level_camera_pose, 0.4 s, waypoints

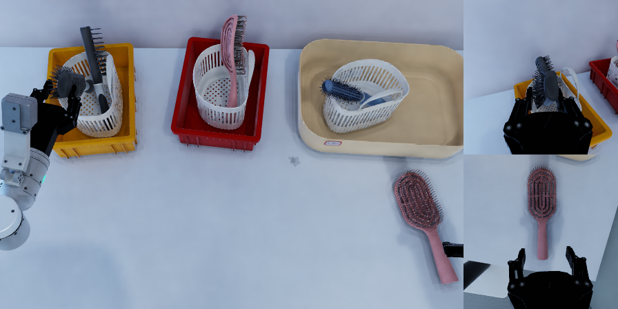R 415 733 184, -8 95 31, 97 1 23, 72. L -295 676 444, 13 12 98, 98 15 -14, 38. Camera 852, 2 90 43, 100 -2 0
R604683296492595531597501523072 L426669361513512598598515486038

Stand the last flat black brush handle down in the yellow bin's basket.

R603690298493595531598500522047 L426669361513513598598515486072
